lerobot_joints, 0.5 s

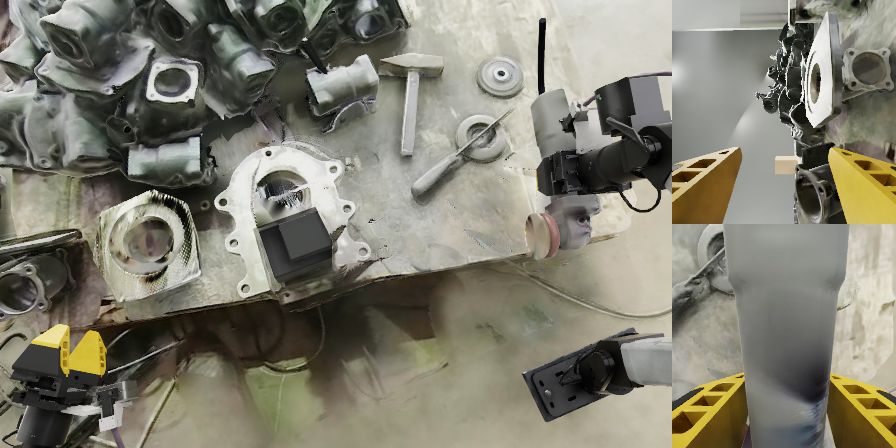R joints -12 85 61 -51 2 4, 302 -377 111, 25 -8 -96, -28 -96 0, 55. L joints 45 100 23 77 76 90, 321 405 158, 86 -51 -1, -1 1 -100, 74. Camera 151 86 807, 29 -11 -95, -35 -94 0
{"right_j1.pos": -12.0, "right_j2.pos": 85.1, "right_j3.pos": 61.1, "right_j4.pos": -50.8, "right_j5.pos": 2.0, "right_j6.pos": 4.1, "right_grip.pos": 59, "left_j1.pos": 45.1, "left_j2.pos": 100.1, "left_j3.pos": 22.8, "left_j4.pos": 76.9, "left_j5.pos": 75.9, "left_j6.pos": 90.3, "left_grip.pos": 79}

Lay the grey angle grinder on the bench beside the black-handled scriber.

{"right_j1.pos": -5.7, "right_j2.pos": 85.5, "right_j3.pos": 68.9, "right_j4.pos": -53.8, "right_j5.pos": 4.0, "right_j6.pos": 20.8, "right_grip.pos": 15, "left_j1.pos": 45.1, "left_j2.pos": 100.1, "left_j3.pos": 22.8, "left_j4.pos": 76.9, "left_j5.pos": 75.9, "left_j6.pos": 90.3, "left_grip.pos": 80}
